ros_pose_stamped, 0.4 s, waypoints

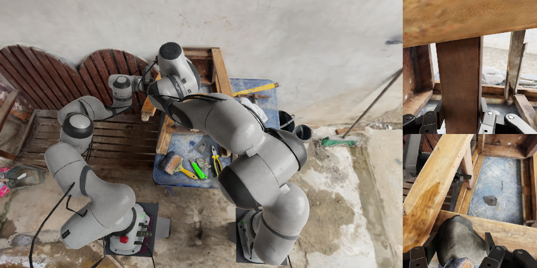R 555 123 398, 23 12 -97, 17 -98 -9, 67. L 731 164 188, 9 -97 -21, -99 -11 12, 48. Camera -21 -47 1244, 40 3 -92, 5 -100 -1
right_pose: {position: {x: 0.5550, y: 0.1225, z: 0.3977}, orientation: {x: -0.988, y: -0.078, z: -0.120, w: 0.053}}
right_gripper: {position: 0.0675}
left_pose: {position: {x: 0.7311, y: 0.1644, z: 0.1881}, orientation: {x: 0.604, y: -0.488, z: 0.438, w: 0.453}}
left_gripper: {position: 0.0483}

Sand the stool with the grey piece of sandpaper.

right_pose: {position: {x: 0.5617, y: 0.0898, z: 0.3697}, orientation: {x: -0.989, y: -0.045, z: -0.134, w: 0.031}}
right_gripper: {position: 0.0274}
left_pose: {position: {x: 0.7310, y: 0.1624, z: 0.1871}, orientation: {x: 0.604, y: -0.488, z: 0.438, w: 0.453}}
left_gripper: {position: 0.0083}
